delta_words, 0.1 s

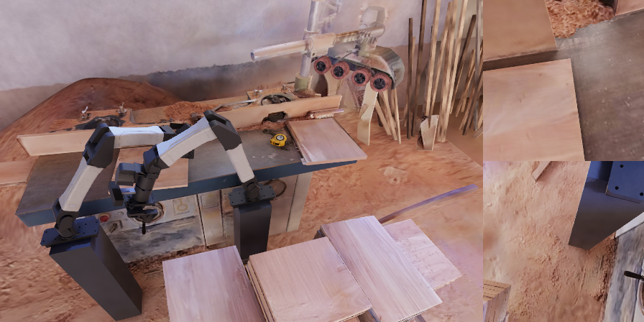R -351 826 588, -42 88 -22, -50 -3 86, 74. L -285 873 944, -11 70 70, 99 12 4, 73. Camera 927, 0 69 72, 100 0 0

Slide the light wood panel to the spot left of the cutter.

R up 5 near 6 tipnear 2 cw 1 tipleft 1 close 1 L left 2 up 4 near 2 tipaway 1 ccw 5 tipleft 1 close 1
